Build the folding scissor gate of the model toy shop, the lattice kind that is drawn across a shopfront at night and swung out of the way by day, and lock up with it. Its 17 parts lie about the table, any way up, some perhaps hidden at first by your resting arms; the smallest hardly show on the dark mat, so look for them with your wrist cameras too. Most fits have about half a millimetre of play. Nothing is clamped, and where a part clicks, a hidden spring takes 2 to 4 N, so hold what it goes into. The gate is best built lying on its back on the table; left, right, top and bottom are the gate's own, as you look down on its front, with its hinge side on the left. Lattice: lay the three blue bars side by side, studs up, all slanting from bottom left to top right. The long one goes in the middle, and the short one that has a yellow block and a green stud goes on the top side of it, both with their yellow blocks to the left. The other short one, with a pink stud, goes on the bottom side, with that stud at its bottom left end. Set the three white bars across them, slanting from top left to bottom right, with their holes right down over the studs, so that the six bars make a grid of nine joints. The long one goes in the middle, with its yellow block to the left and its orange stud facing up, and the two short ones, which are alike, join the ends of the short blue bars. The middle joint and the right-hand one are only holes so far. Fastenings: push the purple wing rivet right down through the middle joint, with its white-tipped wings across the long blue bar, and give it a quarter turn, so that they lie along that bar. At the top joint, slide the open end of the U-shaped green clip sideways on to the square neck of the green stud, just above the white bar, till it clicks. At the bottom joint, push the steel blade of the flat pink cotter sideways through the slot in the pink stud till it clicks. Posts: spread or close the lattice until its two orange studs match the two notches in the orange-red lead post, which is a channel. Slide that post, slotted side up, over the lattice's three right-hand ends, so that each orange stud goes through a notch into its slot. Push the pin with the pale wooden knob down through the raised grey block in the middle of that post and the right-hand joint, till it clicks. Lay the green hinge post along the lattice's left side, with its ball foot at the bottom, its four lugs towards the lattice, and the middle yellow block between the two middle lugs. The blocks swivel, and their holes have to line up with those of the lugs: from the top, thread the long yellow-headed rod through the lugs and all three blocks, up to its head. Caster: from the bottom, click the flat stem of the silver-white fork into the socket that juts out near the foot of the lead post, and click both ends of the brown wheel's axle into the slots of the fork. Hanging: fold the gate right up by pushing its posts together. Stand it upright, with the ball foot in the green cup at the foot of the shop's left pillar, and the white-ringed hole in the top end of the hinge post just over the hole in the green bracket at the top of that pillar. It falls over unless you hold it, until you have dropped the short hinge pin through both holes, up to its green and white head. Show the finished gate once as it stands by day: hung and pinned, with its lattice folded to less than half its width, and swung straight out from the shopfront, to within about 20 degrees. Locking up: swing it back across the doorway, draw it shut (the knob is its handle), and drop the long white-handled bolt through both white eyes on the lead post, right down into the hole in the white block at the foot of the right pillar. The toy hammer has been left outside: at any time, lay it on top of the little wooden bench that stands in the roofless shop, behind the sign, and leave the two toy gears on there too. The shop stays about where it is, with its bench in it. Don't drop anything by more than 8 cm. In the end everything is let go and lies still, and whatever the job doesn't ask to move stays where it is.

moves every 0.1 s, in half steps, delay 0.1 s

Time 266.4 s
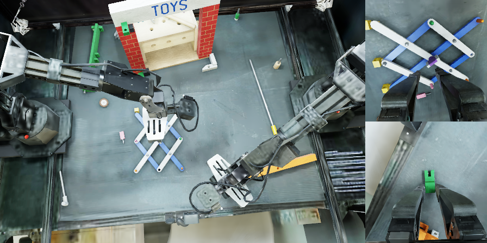C571 R526699261472595483444498583015 L484689302507599485515484403022

R469452527498540496490 L500512518493454504500
R468464530499542498490 L498514517492454506500
R467468531499542498490 L495514516492454506500
R468470530500544500490 L495514516492454506500
